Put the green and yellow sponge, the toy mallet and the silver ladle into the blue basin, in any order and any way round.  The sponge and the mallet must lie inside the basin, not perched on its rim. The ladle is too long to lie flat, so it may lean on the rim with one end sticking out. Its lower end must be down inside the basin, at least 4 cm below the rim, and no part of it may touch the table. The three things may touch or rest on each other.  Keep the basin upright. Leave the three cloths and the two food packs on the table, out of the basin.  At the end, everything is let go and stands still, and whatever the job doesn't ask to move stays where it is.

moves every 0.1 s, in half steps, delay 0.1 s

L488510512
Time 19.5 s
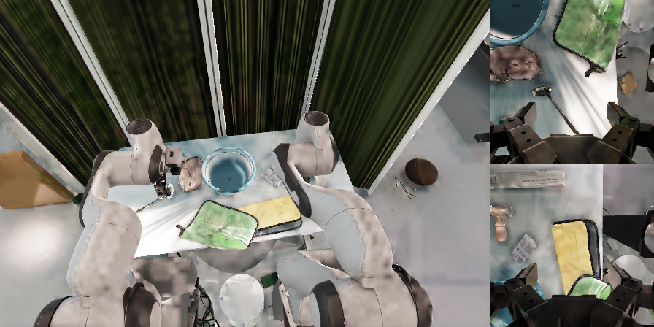C557 R551736385501600499508499400085e559652268 L428736380499600501502501400085e434651261

L474520527
L458532542500504500500
L455534548
L455532548500504500500
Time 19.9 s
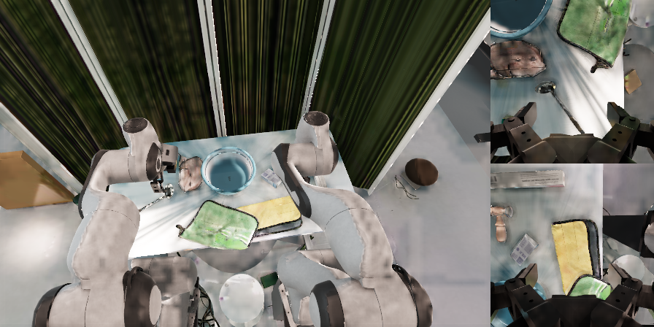C557 R551736385501600499508499400085e559652268 L421741387500600502501502400085e433649269

L457532546
L455532546498504500500
L455532546
L455532548500504500500
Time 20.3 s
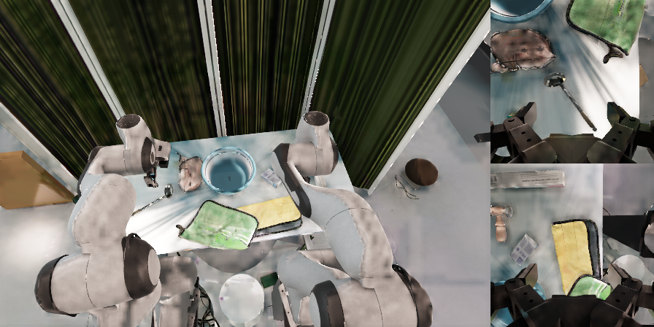C557 R551736385501600499508499400085e559652268 L412748396500600501499501400085e431645283

L455534546
L455536544500504500500
L455534546
L457532548498504500500
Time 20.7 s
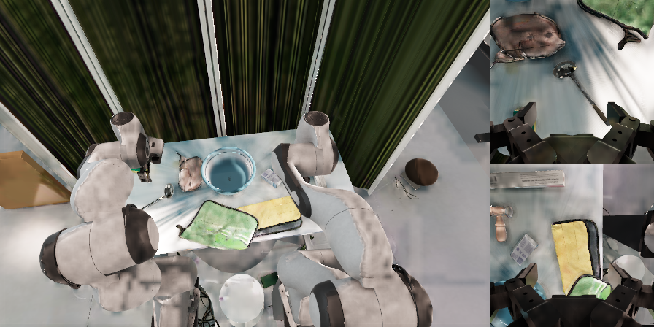C557 R551736385501600499508499400085e559652268 L403755405500600501496501400085e429644298

L459534547
L459534547500504500500
L457536546500506500500
L457536546
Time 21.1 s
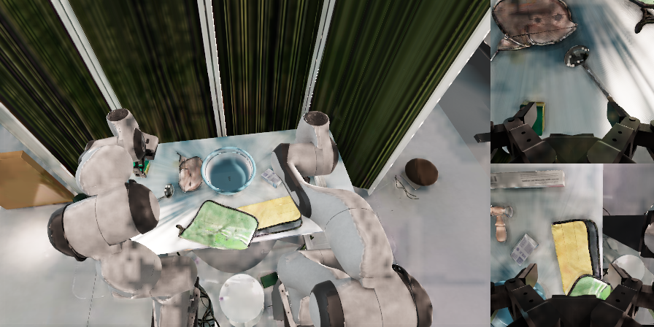C557 R551736385501600499508499400085e559652268 L394763414499600500493500400085e426646313

L457536548
L457536548500502498500
L457536544
L457536544500504498500
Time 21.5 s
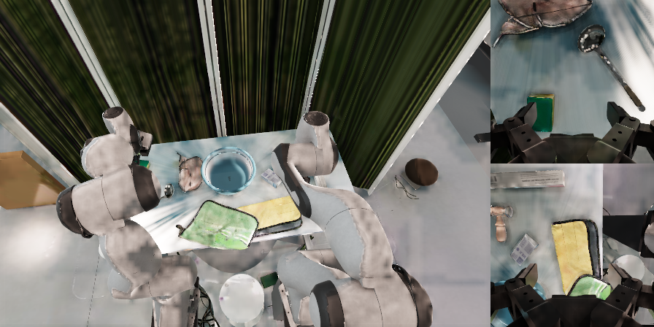C557 R551736385501600499508499400085e559652268 L385770424500600500492500400085e424651326

L459538547
L459538547
L459538547500502500500
L462536543
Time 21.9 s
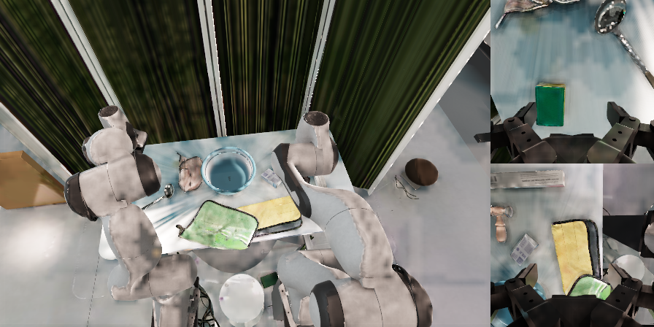C557 R551736385501600499508499400085e559652268 L376778432500600500490500401085e420657338

L468530538500504500500
L476524529
L483518522
L485516518
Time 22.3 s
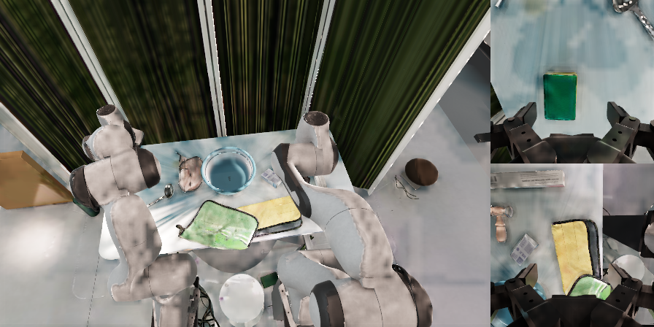C557 R551736385501600499508499400085e559652268 L370784439499600500488500401085e417663346

L488516516
L490514513
L492510511
L493508509500502498500
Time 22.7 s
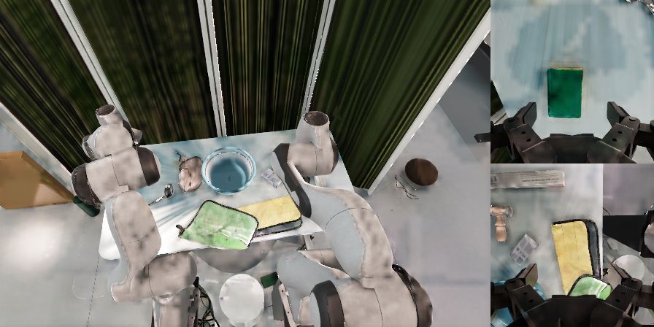C557 R551736385501600499508499400085e559652268 L368786441499600500488500401085e416666349

L492508511
L495508507
L497506508
L499506506
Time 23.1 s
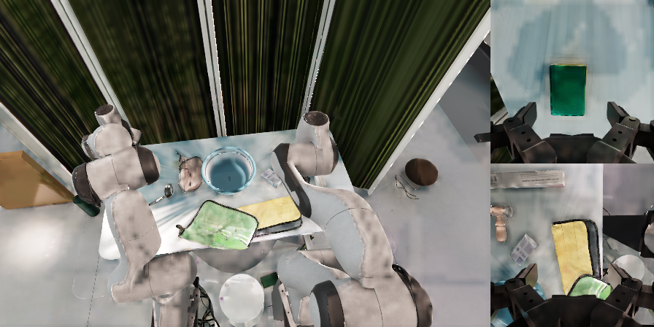C557 R551736385501600499508499400085e559652268 L367787443500600500487500401085e415667350

L499504504
hold
hold
hold
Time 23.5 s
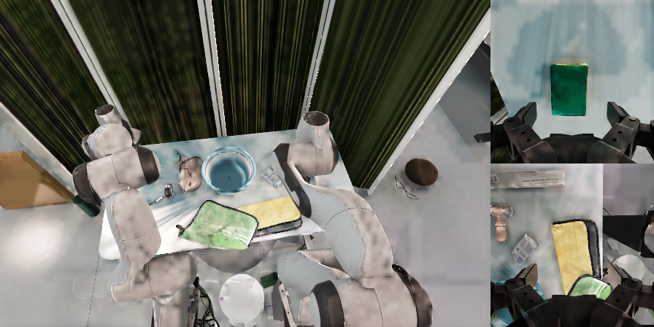C557 R551736385501600499508499400085e559652268 L366788443500600500487500401085e415669351

L497522504
L495542507498502500500
L492566511
L496570514
L497558508
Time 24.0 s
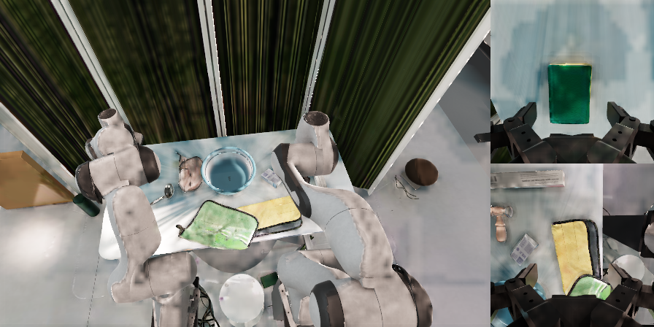C557 R551736385501600499508499400085e559652268 L366799444500600499486499401085e413674355

L497546504
L498540502
L499542504
L499532504
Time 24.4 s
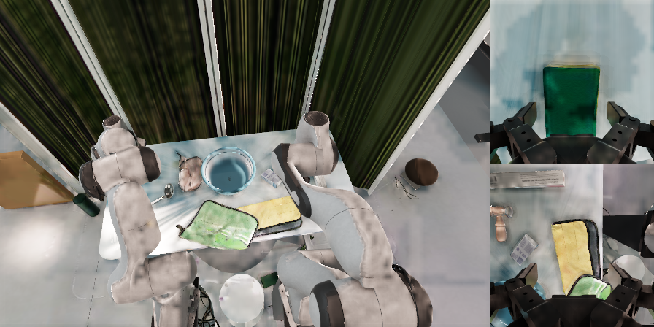C557 R551736385501600499508499400085e559652268 L365809444500600499486499401085e412678359

L499520504
L500504502502502500460
L500502500502502500460
L500504500500500500460
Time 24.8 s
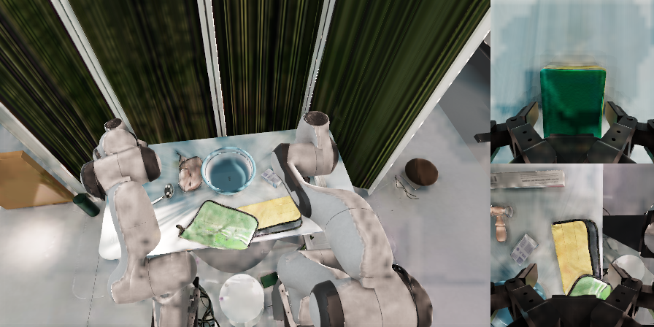C557 R551736385501600499508499400085e559652268 L365811445500600499486499401072e411681360

L502502500500500500460
L502500500500500500460
L500502500500500500460
L500502500500500500460
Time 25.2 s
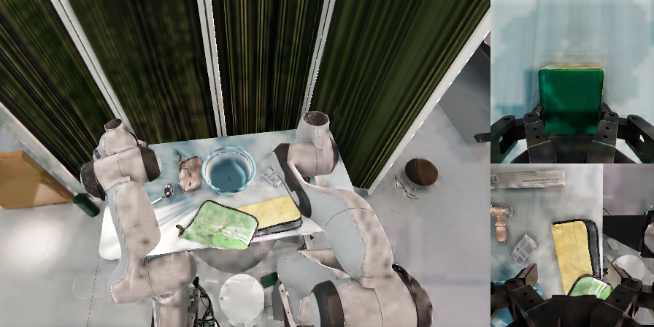C557 R551736385501600499508499400085e559652268 L365811445500600499486499401053e411681360

L500502500500500500460
L500486500
L500470500
L510426497
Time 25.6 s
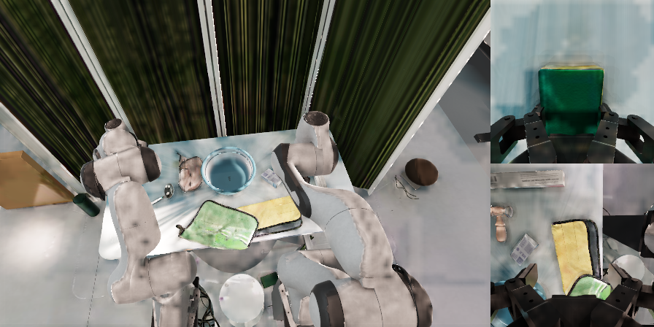C557 R551736385501600499508499400085e559652268 L365809445500600500486500401053e412678358

L519394493
L540382489
L552394487
L550432487498500500460
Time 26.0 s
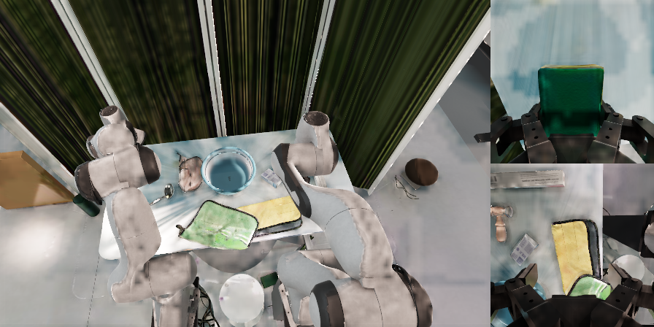C557 R551736385501600499508499400085e559652268 L373786444500600500486500401062e416668350

L538452489500500500460
L523464491500500502460
L523464491500500502460
L515478494
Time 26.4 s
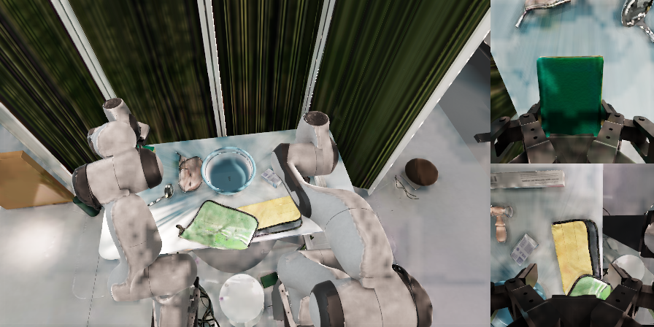C557 R551736385501600499508499400085e559652268 L380777443500600500485500401056e419662345

L503494494498500502460
L494506497498500502460
L498502500500500500460
L500496502500500500460
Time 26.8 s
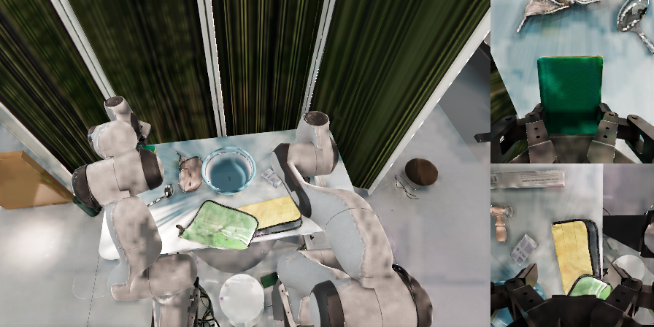C557 R551736385501600499508499400085e559652268 L380777443500600500485500401053e420661344

hold
hold
hold
hold
